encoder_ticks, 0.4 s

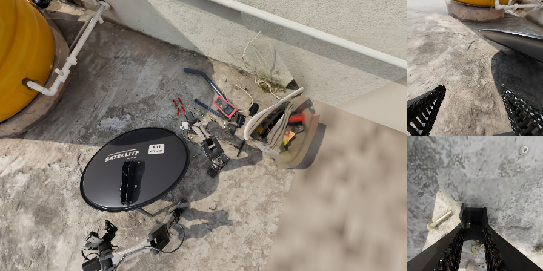R joints -16 107 67 -45 -7 -49, 339 -304 16, 12 8 -99, 54 -84 0, 31. L joints 63 91 94 -60 50 47, 278 497 297, 83 -4 -55, -1 -100 4, 94. Camera 95 -166 1301, 12 -12 -99, -74 -68 0
1870,3267,2813,1540,1974,1494,31,2769,3085,3119,1360,2612,2583,94

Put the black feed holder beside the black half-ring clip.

1868,3265,2809,1543,1960,1494,0,2769,3085,3119,1360,2612,2583,94
